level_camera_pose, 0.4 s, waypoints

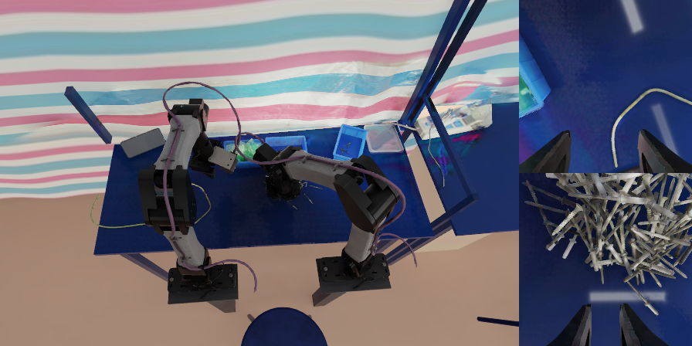R 51 921 417, 0 100 7, 100 0 7, 19. L -162 826 466, 16 98 -7, -32 -1 -95, 44. Camera 973, -2 88 48, 100 2 0
R513730354500600507600500507019 L460707366516598493468499405044

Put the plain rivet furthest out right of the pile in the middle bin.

R526725361499600507583497556019 L460707366516598493468499405045
